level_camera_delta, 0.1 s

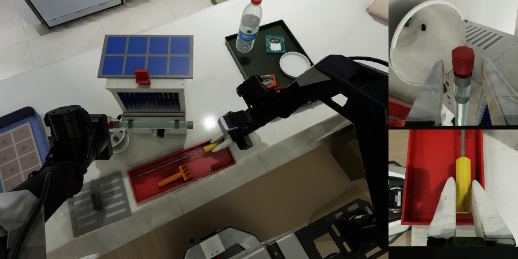R 62 686 230, -73 62 -29, -38 0 93, 16. L -224 588 248, 3 71 70, -2 -70 71, 37. Camera 717, 0 93 38, 100 0 0

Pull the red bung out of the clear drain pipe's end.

R501515500500500500513 L497475473501505505501
